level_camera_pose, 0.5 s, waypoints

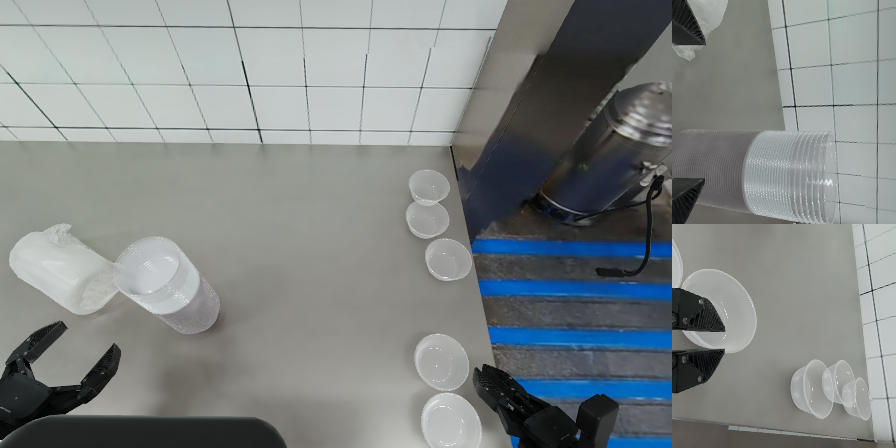R 281 710 107, -41 52 75, 91 22 35, 17. L -419 623 171, 33 25 91, 94 2 -34, 108. Camera 793, 0 85 52, 100 0 0
R570677277459552575591522535017 L395656293533525591594502466108

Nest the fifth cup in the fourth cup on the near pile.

R566684288458552575591522535018
